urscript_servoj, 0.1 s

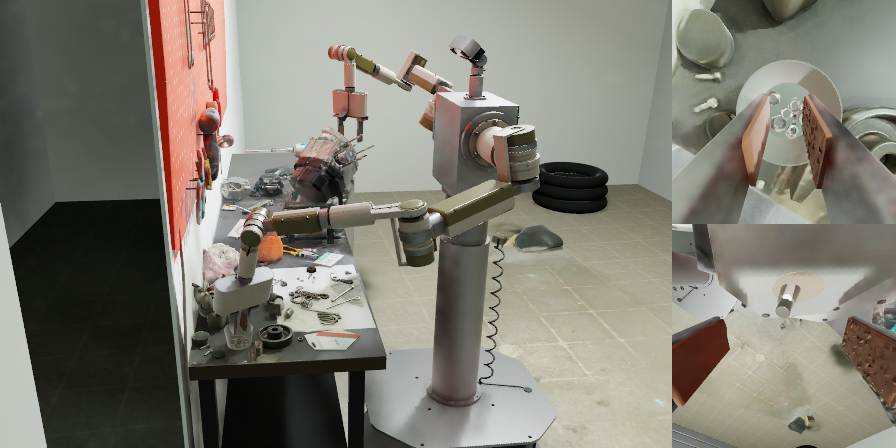R joints 28 12 -111 106 115 -5, 308 -480 360, -2 -2 -100, 66 -75 0, 84. L joints 11 63 -44 -102 65 47, 706 364 55, 16 -30 -94, -86 -50 1, 23. Camera 609 1837 867, -10 -93 -34, -99 11 0
servoj([0.4926, 0.2101, -1.9297, 1.8522, 2.0022, -0.0951]) # right
rq_move(0) # right
servoj([0.1967, 1.1075, -0.7650, -1.7786, 1.1386, 0.8171]) # left
rq_move(186) # left

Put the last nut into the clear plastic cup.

servoj([0.1913, 1.1084, -0.7619, -1.7803, 1.1479, 0.8173]) # left
rq_move(192) # left
